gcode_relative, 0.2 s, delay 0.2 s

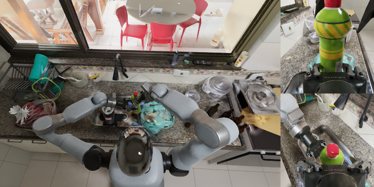R 420 35 368, 35 50 -79, 82 -57 0, 101. L 420 30 251, 15 -85 -50, -98 -17 0, 59. Camera -121 -31 1287, 53 3 -85, 5 -100 -1

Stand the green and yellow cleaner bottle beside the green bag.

T1 G91 G1 X0.4 Y1.3 Z-0.9 A0.1 B0.1 C0.1 S61.3
T2 G91 G1 X0.0 Y0.0 Z0.0 A0.0 B0.0 C0.0 S41.1
